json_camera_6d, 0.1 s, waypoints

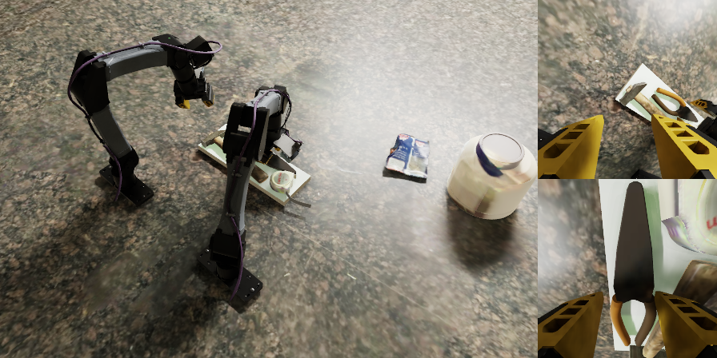R 8 -79 1534, 0 63 77, -60 62 -51, 60. L -223 -237 1499, 16 48 86, 99 -8 -14, 56. Camera 1172, 0 -64 -77
{"right": {"position": [0.008, -0.079, 1.534], "rotation": [0.798, 0.467, -0.382, -0.603, 0.617, -0.506], "gripper": 0.060}, "left": {"position": [-0.223, -0.237, 1.499], "rotation": [-0.002, -0.872, 0.490, 0.987, -0.080, -0.140], "gripper": 0.056}}

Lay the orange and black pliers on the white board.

{"right": {"position": [0.003, -0.108, 1.469], "rotation": [0.795, 0.471, -0.382, -0.607, 0.609, -0.511], "gripper": 0.059}, "left": {"position": [-0.223, -0.236, 1.499], "rotation": [-0.005, -0.874, 0.486, 0.986, -0.086, -0.144], "gripper": 0.057}}
